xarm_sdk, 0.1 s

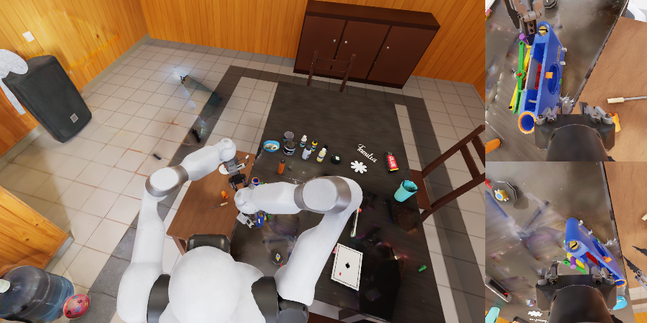R 434 -196 142, 38 -32 -86, 62 78 -2, 55. L 554 -81 78, -20 -27 -94, -24 94 -22, 35. Camera -119 -62 1162, 63 -1 -77, 1 -100 2
right.set_servo_cartesian([433.7, -195.8, 142.2, -178.9, 30.1, 142.0])
right.set_gripper_position(518)
left.set_servo_cartesian([554.0, -81.0, 77.8, -166.6, -14.6, -169.1])
left.set_gripper_position(332)

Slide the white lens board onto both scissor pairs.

right.set_servo_cartesian([426.1, -185.6, 191.8, -179.6, 30.4, 141.9])
right.set_gripper_position(520)
left.set_servo_cartesian([554.0, -81.1, 77.5, -166.7, -14.6, -169.1])
left.set_gripper_position(344)
